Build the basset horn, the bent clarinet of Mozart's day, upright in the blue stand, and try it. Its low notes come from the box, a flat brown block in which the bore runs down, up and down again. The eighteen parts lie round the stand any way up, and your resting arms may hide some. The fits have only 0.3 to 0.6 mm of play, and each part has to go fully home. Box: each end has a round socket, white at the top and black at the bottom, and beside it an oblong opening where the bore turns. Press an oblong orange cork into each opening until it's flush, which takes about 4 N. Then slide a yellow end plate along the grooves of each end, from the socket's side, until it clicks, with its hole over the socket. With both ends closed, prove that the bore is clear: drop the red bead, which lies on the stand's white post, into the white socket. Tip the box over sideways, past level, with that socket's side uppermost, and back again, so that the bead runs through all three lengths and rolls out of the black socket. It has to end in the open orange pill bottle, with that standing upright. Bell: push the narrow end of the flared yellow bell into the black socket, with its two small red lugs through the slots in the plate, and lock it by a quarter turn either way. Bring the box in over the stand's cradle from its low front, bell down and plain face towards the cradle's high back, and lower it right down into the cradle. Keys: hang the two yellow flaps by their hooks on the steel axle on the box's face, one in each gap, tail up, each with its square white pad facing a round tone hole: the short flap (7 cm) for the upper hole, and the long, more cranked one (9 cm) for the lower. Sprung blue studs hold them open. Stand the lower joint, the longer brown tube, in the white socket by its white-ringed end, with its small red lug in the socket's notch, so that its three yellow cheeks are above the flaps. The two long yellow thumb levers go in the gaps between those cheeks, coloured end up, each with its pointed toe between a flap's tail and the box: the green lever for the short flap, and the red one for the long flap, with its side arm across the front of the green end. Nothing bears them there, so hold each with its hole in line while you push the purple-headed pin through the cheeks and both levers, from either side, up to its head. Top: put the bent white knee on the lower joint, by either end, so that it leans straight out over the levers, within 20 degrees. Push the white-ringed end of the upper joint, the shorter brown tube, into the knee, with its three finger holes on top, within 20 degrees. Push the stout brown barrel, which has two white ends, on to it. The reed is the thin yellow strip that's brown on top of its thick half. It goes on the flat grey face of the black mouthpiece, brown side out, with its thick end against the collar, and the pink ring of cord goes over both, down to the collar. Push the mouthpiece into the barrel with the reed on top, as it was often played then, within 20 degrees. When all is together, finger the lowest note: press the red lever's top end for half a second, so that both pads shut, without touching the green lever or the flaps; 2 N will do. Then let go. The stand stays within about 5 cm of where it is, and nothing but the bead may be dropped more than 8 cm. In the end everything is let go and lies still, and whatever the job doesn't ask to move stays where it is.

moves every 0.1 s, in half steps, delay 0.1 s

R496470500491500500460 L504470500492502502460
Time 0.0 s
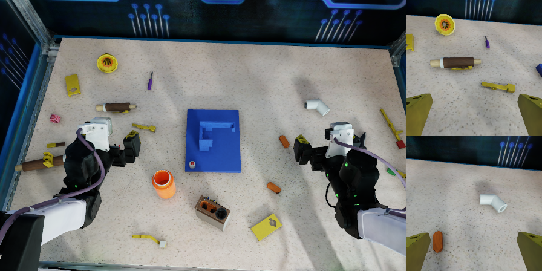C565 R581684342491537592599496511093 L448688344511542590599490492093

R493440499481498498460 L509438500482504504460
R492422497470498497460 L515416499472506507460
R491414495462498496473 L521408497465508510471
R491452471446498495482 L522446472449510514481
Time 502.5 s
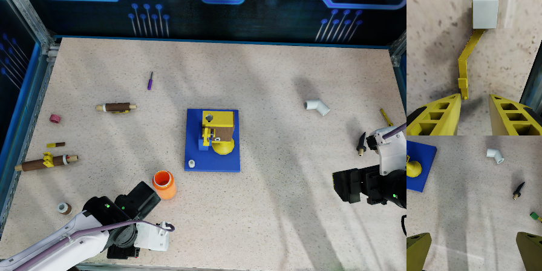C565 R586652306487582556597499523091 L462706277497600498499498400028

L510500517506498495500
L510500517506498495500
L510500515506498495500
L509498514506498495500
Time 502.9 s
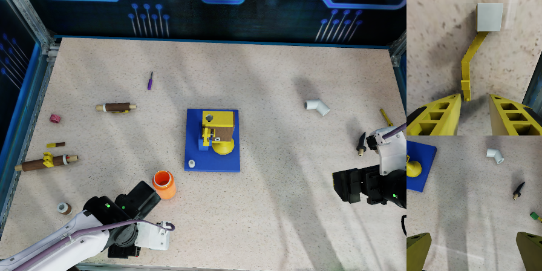C565 R586652306487582556597499523091 L462706277498600499499499400028

L507498510
L505498506
L502498504
hold
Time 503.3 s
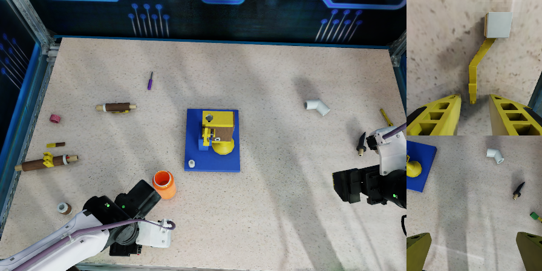C565 R586652306487582556597499523091 L463706279500600501500501400028

hold
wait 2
L500500500500502500472
L502500499500502500472
L500500500500500500490
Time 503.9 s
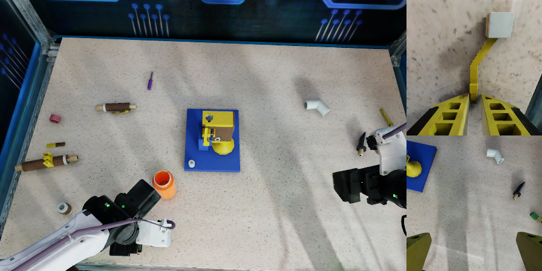C565 R586652306487582556597499523091 L463706279500600501500501400008

L500500500500500500495
L500500500500500500495
L500500500500500500495
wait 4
R486496527510492502460 L501470497
R472492553520484504460 L501442497
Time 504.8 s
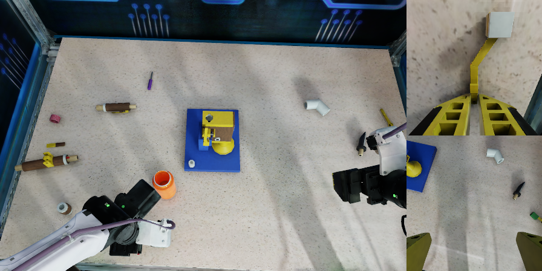C565 R586652306487582556597499523082 L463706279500600501500501400006

R468490567524480504460 L501428497
R456486579531474505475 L518430505496488491495
R450482586536468505485 L528446502489476487495
R457482572531472505500 L523464498488476488495
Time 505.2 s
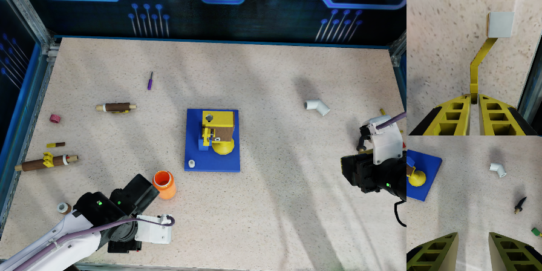C565 R582651314482577561595498530030 L465697280503600503502503400006

R453478574536470505500 L532464502487468482495
R446474577540466505500 L541464507485464478495
R437470581544462503500 L551456513483458473495
R433468583548460503500 L558454519482456471495
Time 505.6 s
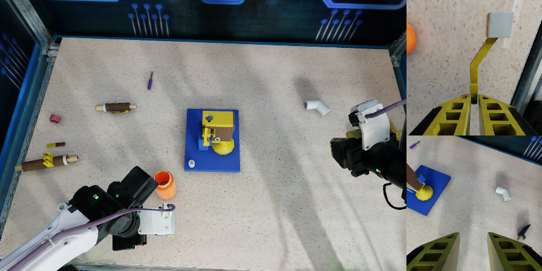C565 R577649324473567569591495541028 L470693281513599500516498401006

R433462577552460502500 L560452518479454470495
R432458571555460503500 L560452518476454469495
R433454563555460503500 L561448520476456469495
R432454557556460502500 L561446522474456468495
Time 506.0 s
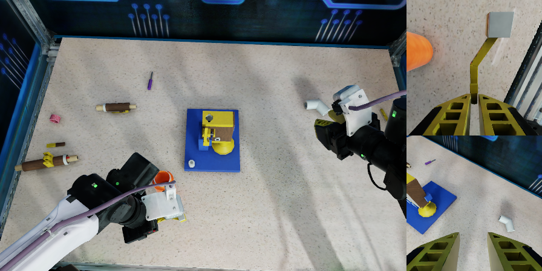C565 R569646335460553575583486554028 L477687284527596497535487407006

R431454546555460500500 L560442524473456466495
R431454540555460500500 L561440526473458466495
R432452530557460499500 L560438529473458466495
R434454525557462499500 L563436530472460465495
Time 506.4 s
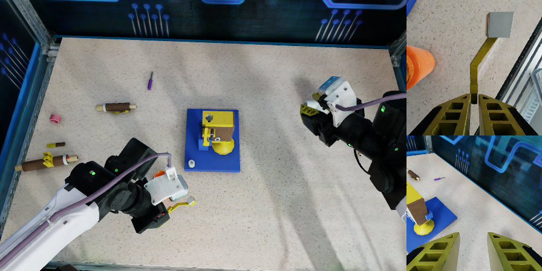C565 R560643342447537576573474563028 L485680288541591493550471418006

R434458516556462497500 L561432530469462464495
R435458509558464496500 L560428533469462464495
R438460501558464496500 L559424536468464462495
R439462494558464496500 L558420538468466462495
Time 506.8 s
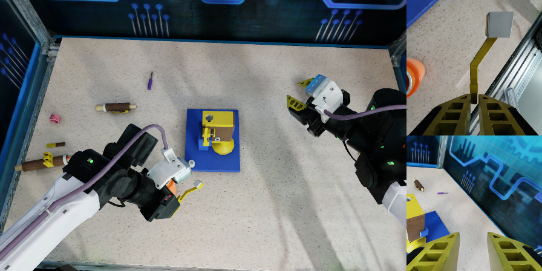C565 R552639346435521573562458566028 L491672291555583490559453434006

R441464488558466496500 L557418539466468461495
R442466481558466496500 L556416542466470461495
R446470475558468496500 L553412541466472461495
R448472470560468496500 L550410540466474461495
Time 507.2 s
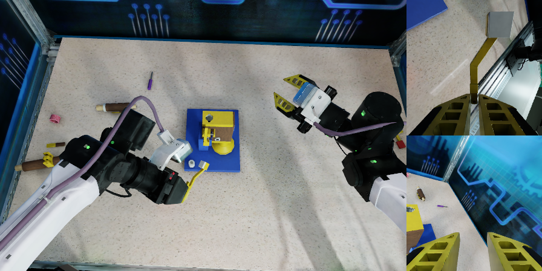C565 R544635346425506566551442563028 L498663295569572488560435454006

R451476463560468496500 L548406539463476460495
R453480458560470496500 L543404539461478461495
R454482451558470496500 L541402538460482459495
R457486447558472496500 L536400538459484460495
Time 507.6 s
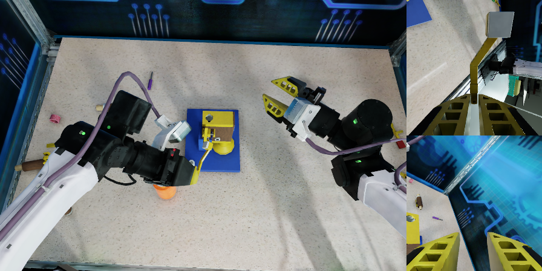C565 R537633342417492555541426553028 L503652300580558486554419475006

R460490444558472496500 L533398535459488460495
R462494440558474496500 L528396535459490460495
R465500437558476496500 L524398531459494462495
R467502436556478497500 L518404529461498465495
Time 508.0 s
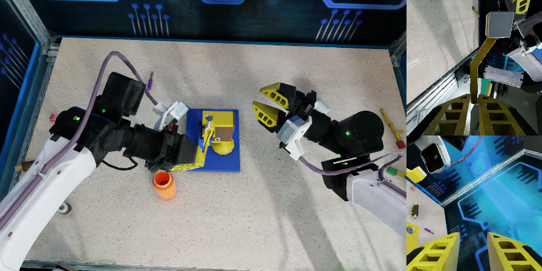C565 R531631336410482540534414538028 L506640305590541484542409498006

R478502449543484497500 L515426522474500473495
R477504453539486499500 L511448514484502481495
R479506457537488498500 L509468509494504487495
R476512460532488498500 L509474509499504489495
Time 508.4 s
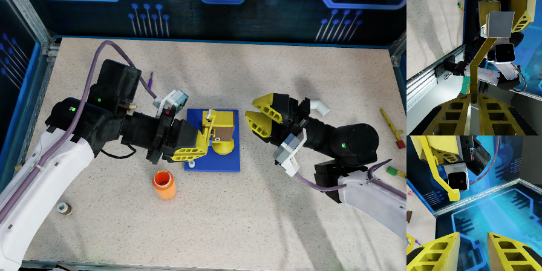C565 R527630329407476527530407521028 L507632307593530481533406513006

R475514472521492499500 L507476510502504490495
R477510484513494498500 L508478512503502492495
R477510493 L507482510504502494495
R480508501 L503488507505502496495
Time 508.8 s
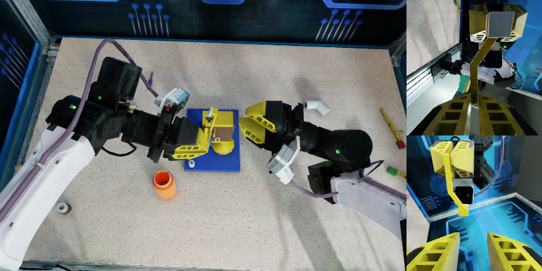C565 R524630325405474519529405511028 L508630307594528480531406514006

R479504503 L502494504
R478502509
R481502511
R487504515496504500500
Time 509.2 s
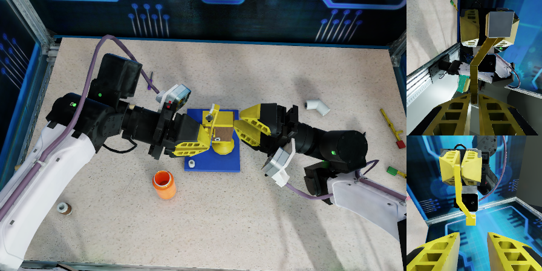C565 R521629324405474516528404509028 L508629308594526480529405513006

R493508517493506499500
R493508519491506500500
R493508519492506502500
R494506516494506501500
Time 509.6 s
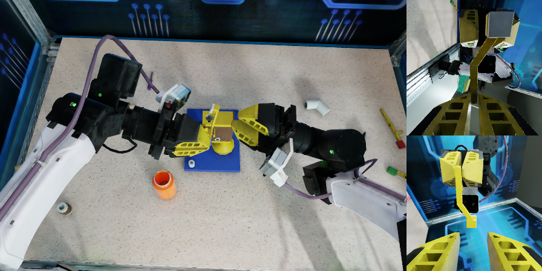C565 R521630324405474516528404509028 L508629308594526480529405513006

R496506515494506501500
R499504512496504500500
R500502509
R500500504
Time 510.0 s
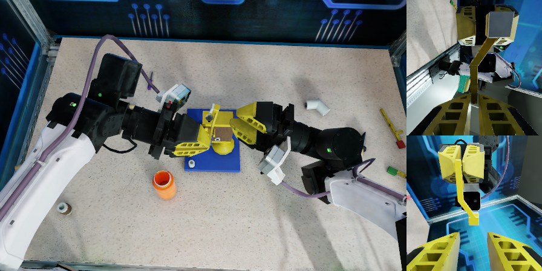C565 R520630325405474519528405511028 L508629308594526480529405512006

hold
hold
hold
R486496502501500502500
R472492507
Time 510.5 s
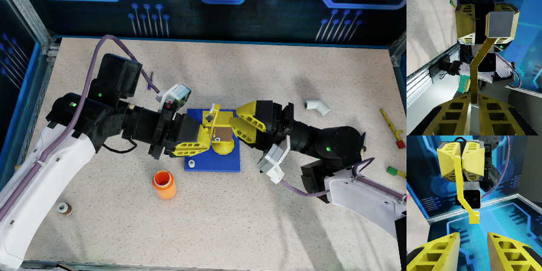C565 R520630326405474519528405511028 L508629308594526480529405512006

R469490508
R471492509499502503500
R478496510
R480498510
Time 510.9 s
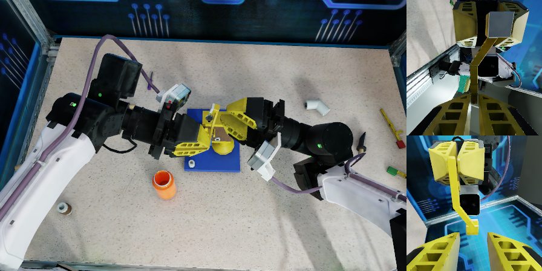C565 R515629327405473518529405511028 L508629308594526480529405512006

R484496508
R489496505
R489496505
R487498504499502503500
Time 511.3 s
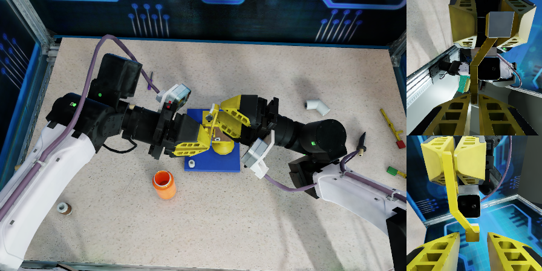C565 R513628328406473519530405511028 L508629308594526480529405512006

R487498504
R490498503
R496498502
hold
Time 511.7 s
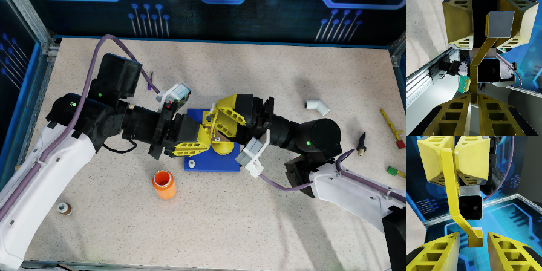C565 R511628328406472520530405512028 L508629308594526480529405512006

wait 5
R499496498
R499496498
hold
hold
hold
R502498499502500499472
R502498499502500499472
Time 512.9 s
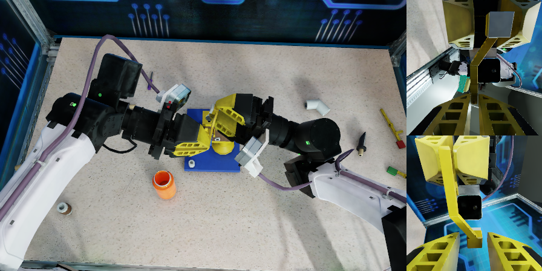C565 R510628328406472520531405511021 L508629308594526480529405512006

R502500499502498499487
R501500497500498500487
R501500497500498500487
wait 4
L500500500500500500514
L501500502500500500513
L490498503500500500510
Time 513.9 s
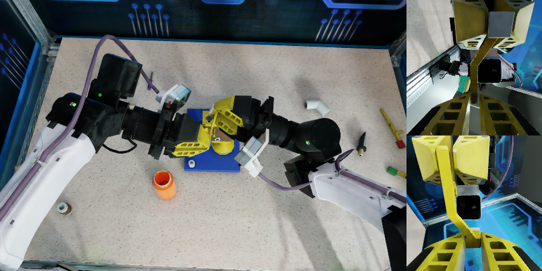C565 R510628328406472520531405511014 L508629308594526480529405512013

L480496505
L469494506
L467496500
L470496492496504500500
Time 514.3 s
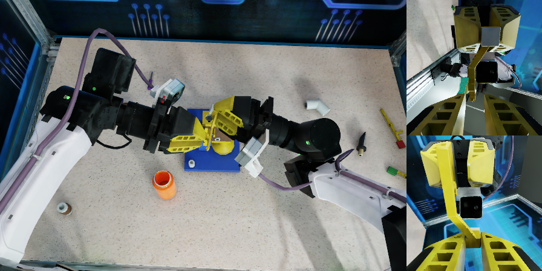C565 R510628328406472520530405511014 L505628311594528482530405511018

L475496485495506498500
L479494484494506496500
L481494483494506496500
L481492485493506495500
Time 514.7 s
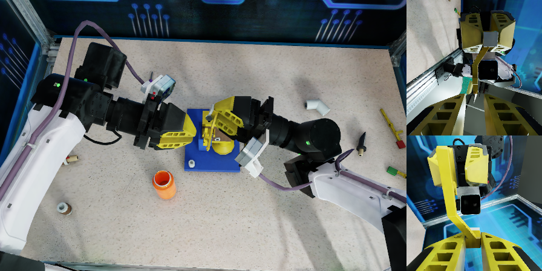C565 R510628328406472519531405511014 L501628312594529482531405510018

L482492486493504495500
L487492486493504495500
L493494486493504495500
L498492486493504495500
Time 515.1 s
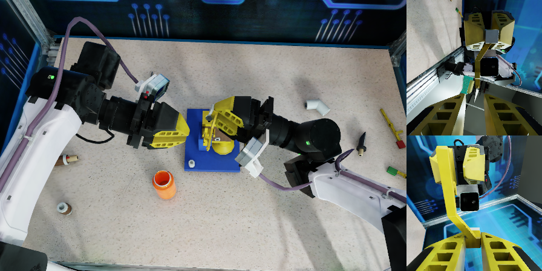C565 R510628328406472519531405511014 L498628312594530482532406509018

L500494487493504495500
L499492489493502495500
L500492491493502495500
L500494491493502495500
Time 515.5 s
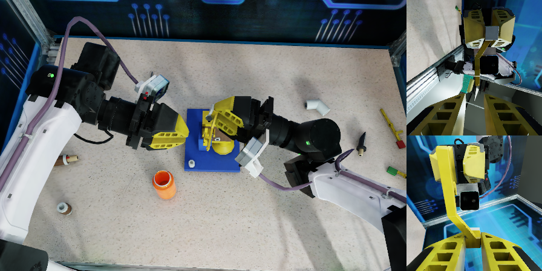C565 R510628328406472519531405511014 L498627311594529481531406510018

L499496494496502495500
hold
hold
hold
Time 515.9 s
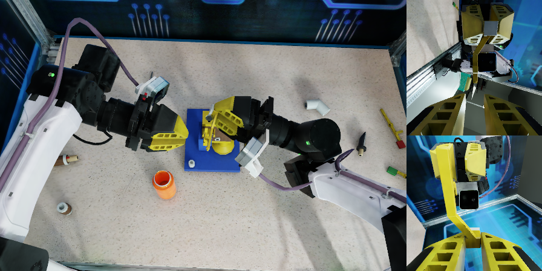C565 R510628328406472519531405511014 L498627310594527479529405512018

hold
hold
R498480496486504502490 L488514499511496510500
R498462492469506506490 L477526498525494519500
R499450489456510510490 L465538497536492529500
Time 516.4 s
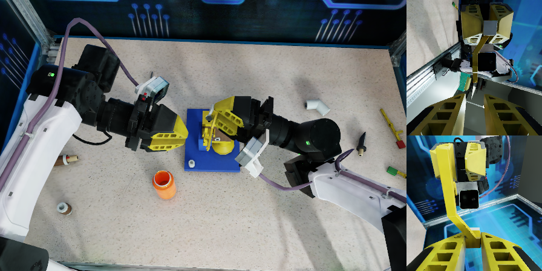C565 R510628328406472520531406514014 L498627311594527480530405511018

R503436488451514513490 L456546492544492536500
R506444490446516513490 L451548490550492540500
R509466500440518509490 L446550495551492542500
R508484507437520508490 L442554499550490545500
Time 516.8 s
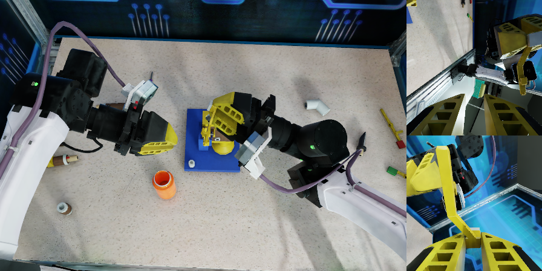C565 R509619325408471528537412530014 L492632309590542488542409498018

R509494509436522506490 L440556504550490545500
R511500508439522507490 L437554508549490547500
R514502506442524508490 L434552510549490547500
R517504507443526510490 L429548514549490547500
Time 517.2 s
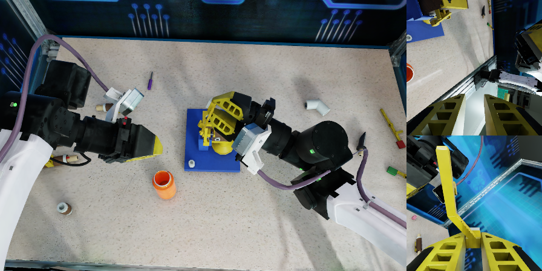C565 R509618325411478541542425551014 L484638308581558501557420483018

R519508507444526509490 L426548513548488550500
R519512507447528510490 L424544517548488550500
R520514506447528510490 L422542518548488553500
R520516506450530511490 L417538520546486553500
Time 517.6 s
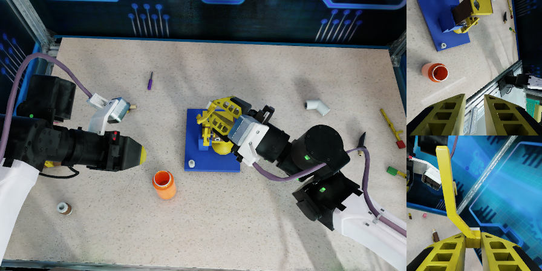C565 R509621325417488554550442564014 L475643308569571516572437472018

R523516507452530510490 L415536521544486554500
R525516506454534511490 L409532519544484554500
R525514506457534512490 L408528520542484555500
R525514506460536513490 L405524519542482555500
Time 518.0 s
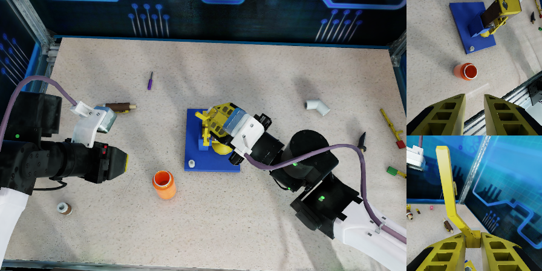C565 R510629326424503565559461570014 L465648307551580531585458467018

R527512505460538515490 L403520520540482556500
R528514507463542516490 L404516517538482555500
R529518504465544515490 L406510516535480554500
R529524506468546513490 L429504519529484542500
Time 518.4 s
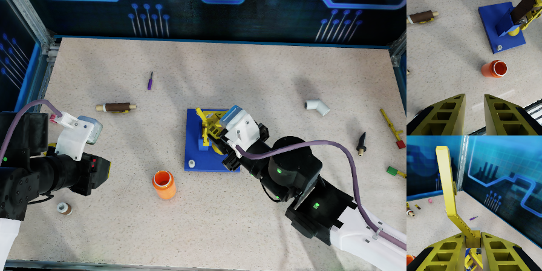C565 R511635326435515575571478566014 L454652307532584544593482467018

R529530506468548511490 L450500520523488529500
R528538507471550509490 L467498523518490520500
R526546508470552508490 L472500520516490515500
R526554508475554508490 L476500518515490513500
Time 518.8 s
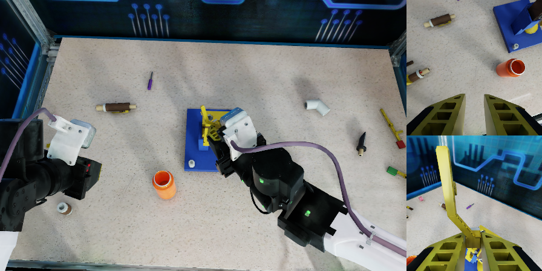C565 R512642325450526583584492553014 L449652307522584549595493469018

R526554508478556506490 L477498518514492511500
R517562507486558507490 L481494516513492509500
R509566509492560506490 L487492515511494508500
R511544508497548504490 L492494511507496505500
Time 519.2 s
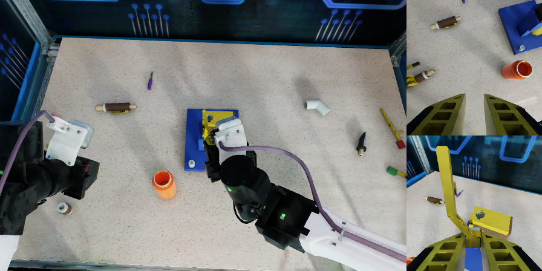C565 R512653325470536588594499533014 L447652308518583553595498470018

R507542510502542504490 L496498506
R502538513507538505490
R491546513509538505490 L504502498
R493530508509528505490 L505502497
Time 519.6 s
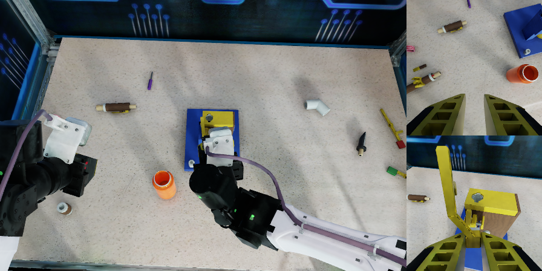C565 R510665326486539591599498516014 L446652309516582555596501472018

R501518506512526506490 L504502498
R510504506515524508490
R507508505515522508490
R506514504512518506490
